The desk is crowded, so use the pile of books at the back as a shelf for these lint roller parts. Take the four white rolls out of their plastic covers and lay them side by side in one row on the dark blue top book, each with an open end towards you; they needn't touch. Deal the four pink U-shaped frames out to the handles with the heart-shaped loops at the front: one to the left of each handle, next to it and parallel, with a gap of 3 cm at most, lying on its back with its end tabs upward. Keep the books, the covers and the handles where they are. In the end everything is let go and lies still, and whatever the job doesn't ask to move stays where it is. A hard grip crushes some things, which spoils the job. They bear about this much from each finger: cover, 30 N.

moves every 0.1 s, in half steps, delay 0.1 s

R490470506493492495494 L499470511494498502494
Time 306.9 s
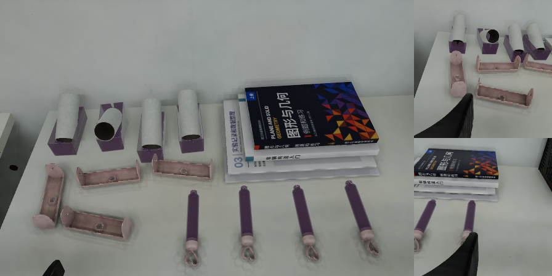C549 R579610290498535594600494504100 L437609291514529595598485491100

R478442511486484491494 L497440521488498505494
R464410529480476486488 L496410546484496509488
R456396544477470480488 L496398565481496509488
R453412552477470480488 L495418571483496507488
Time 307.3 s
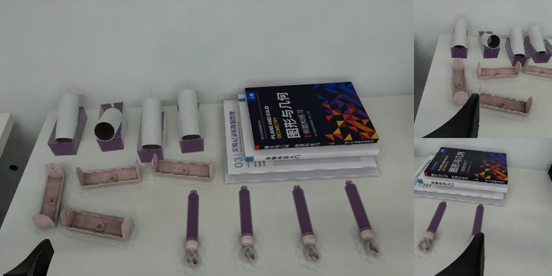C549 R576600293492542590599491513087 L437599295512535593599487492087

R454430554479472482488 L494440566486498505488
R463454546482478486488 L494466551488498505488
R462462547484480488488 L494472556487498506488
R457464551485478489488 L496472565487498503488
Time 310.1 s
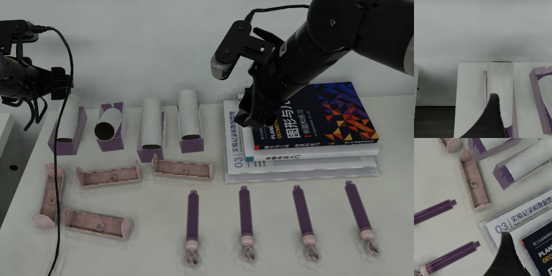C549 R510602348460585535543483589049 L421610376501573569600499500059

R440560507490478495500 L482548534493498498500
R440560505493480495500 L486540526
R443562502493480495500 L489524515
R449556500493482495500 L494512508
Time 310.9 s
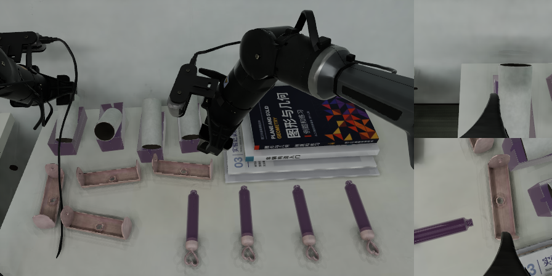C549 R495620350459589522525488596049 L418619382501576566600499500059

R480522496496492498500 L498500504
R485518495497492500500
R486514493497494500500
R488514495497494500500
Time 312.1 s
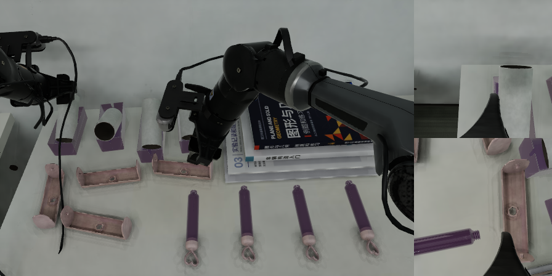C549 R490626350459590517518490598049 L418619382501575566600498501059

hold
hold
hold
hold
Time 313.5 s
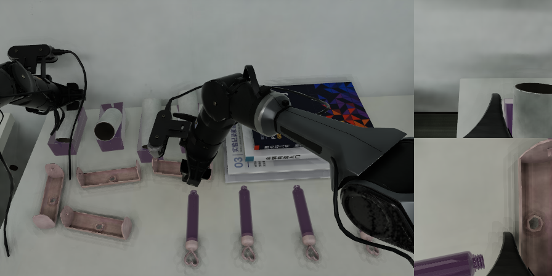C549 R486644351466593515518491598045 L416631392500574567600499501055

R496504514506502500488 L506502510503502500488
R498500510504502502488 L507498505503502500488
R500498506503502500488 L507500502500502500488
R500500503503500500488 L507502499500502500488
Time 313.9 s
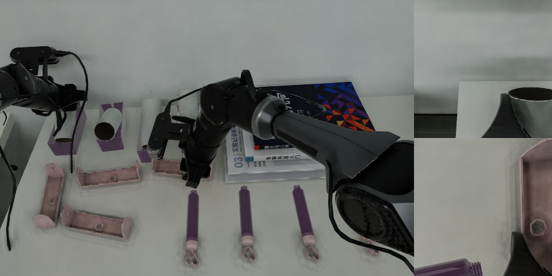C549 R486645351467593515518490598032 L416632393500574568600499501041

R501500502500500500488 L506502498497502500488
R502490499500500500494 L508492493497502500488
R505478496498500501494 L508480491496502498494
R507458496500500503494 L508460488497502500494
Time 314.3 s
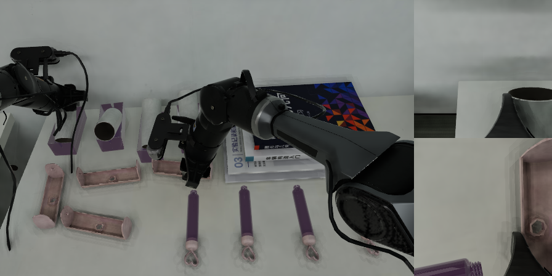C549 R486645351467593515518490598032 L416632393501574567600499500038

R509440498501498507504 L508440488498502501494
R507428499503498513500 L508418488501500502504
R510424499503500516500 L505410488
R511448504502500511500 L505436490
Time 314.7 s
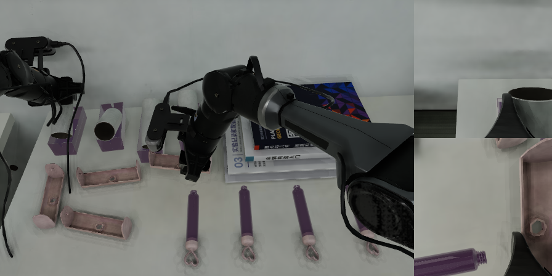C549 R486637349462592514516491598032 L417625391502575566600498500039

R509470508504502507500 L505462493
R507488508 L505484496
R505494506 L505490496
R504492510 L503490497
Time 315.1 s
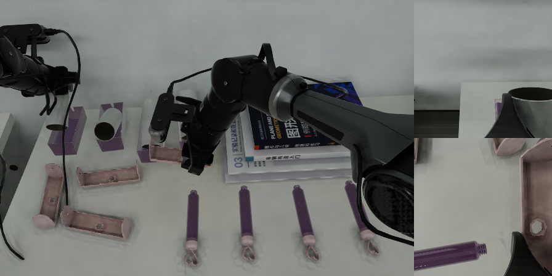C549 R486633349460590514516492598032 L417620390501575566600498500039

R504490510 L503488497
R504490510 L503490497
R502494506 L502492499
R501498504
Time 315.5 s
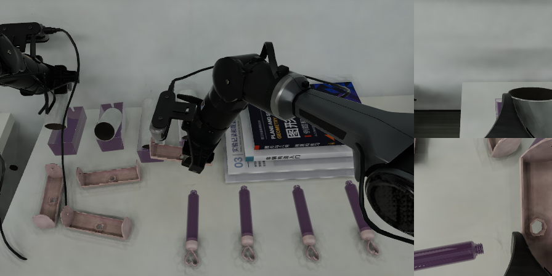C549 R487632350459590515517491598032 L417618390501575566600499500039

hold
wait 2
R508504493496510498500 L528500486498512504500
R512506487493518495500 L556496472495524510500
R511506488493518495500 L551498476495522510500
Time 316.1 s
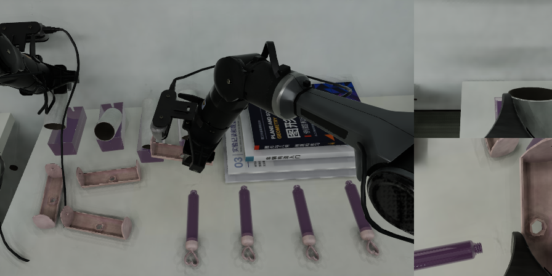C549 R487632350459590516519492598032 L418618389501575566600500498039

R515506484493524492500 L559494470494526511500
R520508477492532491500 L559494458492530512500
R527510471491540492500 L564494446492538515500
R533510471491544492500 L570494441490542516500
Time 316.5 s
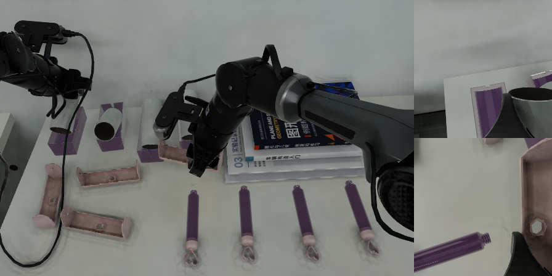C549 R491633347465592517534496594032 L427616383506578563598506483039

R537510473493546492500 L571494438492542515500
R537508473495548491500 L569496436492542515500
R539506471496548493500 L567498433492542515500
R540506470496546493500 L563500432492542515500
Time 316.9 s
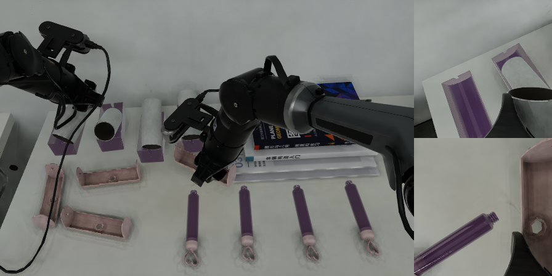C549 R497634342474594520557498582032 L437614373512581557591514460039

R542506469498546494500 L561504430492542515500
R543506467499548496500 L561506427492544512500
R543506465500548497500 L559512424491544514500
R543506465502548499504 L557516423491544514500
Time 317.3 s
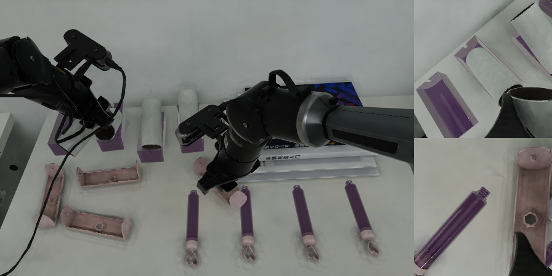C549 R504635336484596524577497564027 L446613362518584550577520439039

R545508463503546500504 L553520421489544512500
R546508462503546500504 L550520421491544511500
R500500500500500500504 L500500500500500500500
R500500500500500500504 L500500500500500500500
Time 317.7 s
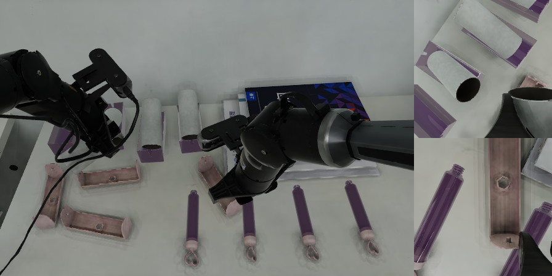C549 R511636331490596528590497543019 L454614351522588542560522423039

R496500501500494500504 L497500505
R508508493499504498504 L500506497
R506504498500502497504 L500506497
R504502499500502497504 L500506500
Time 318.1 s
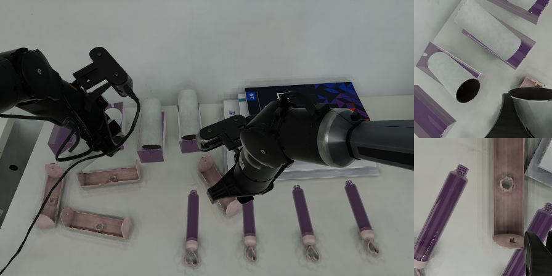C549 R510636330489596527590498544010 L454614352522588543561522424039

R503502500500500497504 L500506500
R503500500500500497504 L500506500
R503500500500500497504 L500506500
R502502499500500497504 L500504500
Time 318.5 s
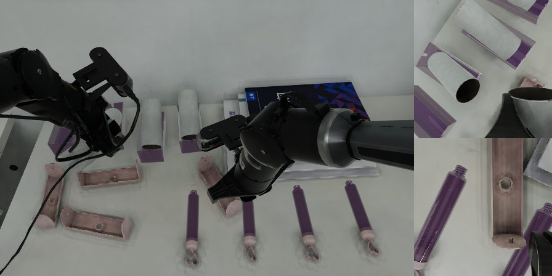C549 R510636331489595528590497544001 L454614352522588543561522424039

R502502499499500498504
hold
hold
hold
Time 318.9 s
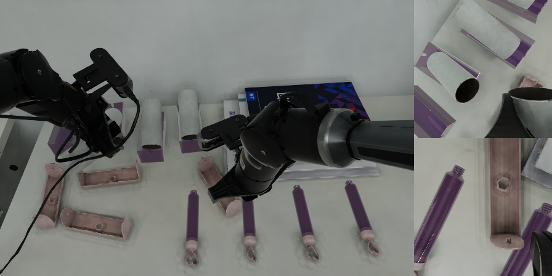C549 R510636331490595528590497544000 L454614352522588543560522423039

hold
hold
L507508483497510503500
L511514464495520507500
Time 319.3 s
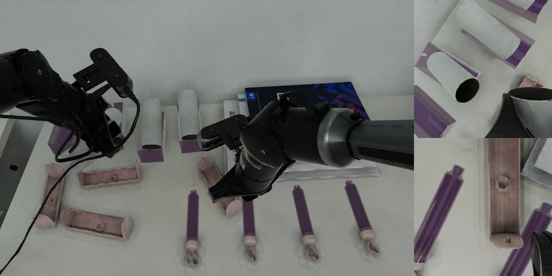C549 R510636331490596528590497544000 L454614351522588542560522423039

L519520443492530509500
L526516429492536509500
L531514423492540509500
L528516420489542509500
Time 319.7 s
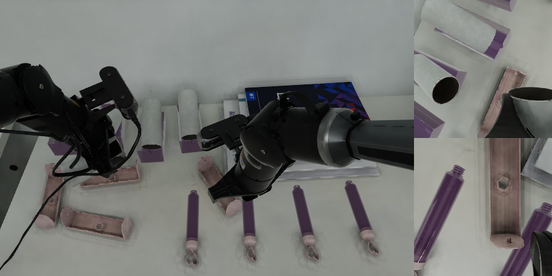C549 R510636331490596528590497544000 L456618344523590536547522414039

L527520418489544509500
L528522417487544509500
L528524414487546509500
L528524411485546508500
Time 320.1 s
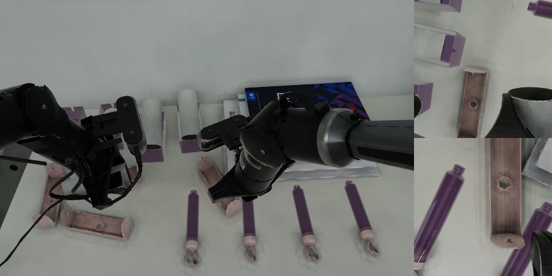C549 R510636331490596528590497544000 L460622332526593525524519405039

L529524408487546506500
L529526408487548506500
L520516435490534504500
L518518436487534503500
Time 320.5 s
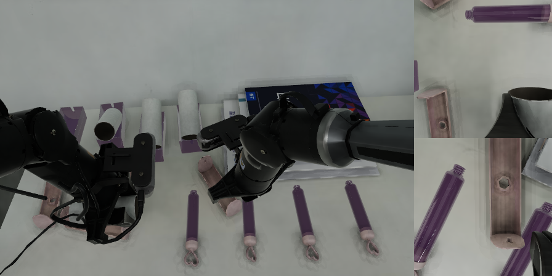C549 R510636331490596528590497544000 L464626320527595514499514401039

L519522428484536503500
L517516440489530502500
L517518434487532503500
L516520430486534502500
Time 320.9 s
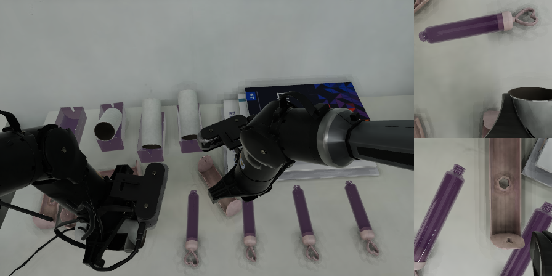C549 R510636331490596528590497544000 L467630312526596504482509402039

R493478501504500502514 L516522422484538503500
R486458502508500503505 L515522420483540502500
R473446508513500502540 L511526434486534502500
R461440516514498501540 L508532445487526501500
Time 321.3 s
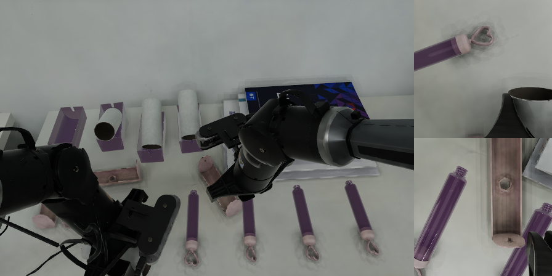C549 R509634331490595529590497544012 L470634302525597494464503407039

R459450517514500498532 L504540462490516501500
R462462515511500498511 L501544477493508501500
R474490510506502495500 L502536490
R483508507502502493500 L502528493
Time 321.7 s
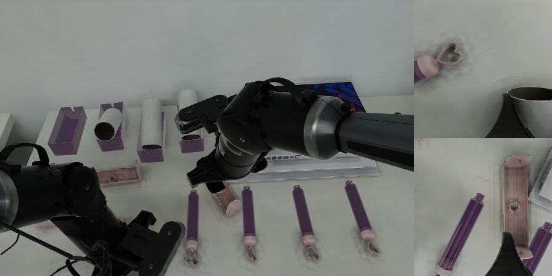C549 R502626333489593535589494544048 L470640297523596487456499410039

R491512505 L501516492
R497506503 L501510489
L501506489497502500514
R501496502 L501506489496502501512
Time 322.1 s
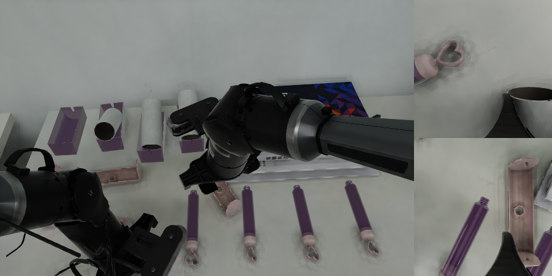C549 R500628334491593535590492544048 L470642297524596488456500410041

R501498502 L501504489496502501506
L499502490
L499486493
L496472495
